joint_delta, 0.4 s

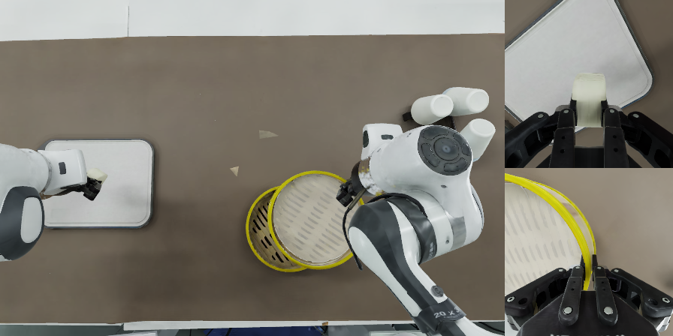R joints 11 0 9 -121 7 119 -27, 487 -196 145, -9 10 -99, 69 -71 -13, 12. L joints -7 -5 3 -129 -2 127 36, 511 404 133, 1 -3 -100, -57 -82 2, 26. Camera 457 11 896, 10 1 -99, -2 -100 -2

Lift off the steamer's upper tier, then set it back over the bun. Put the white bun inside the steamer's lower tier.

R470506470530491468440488 L469473469485517486518475
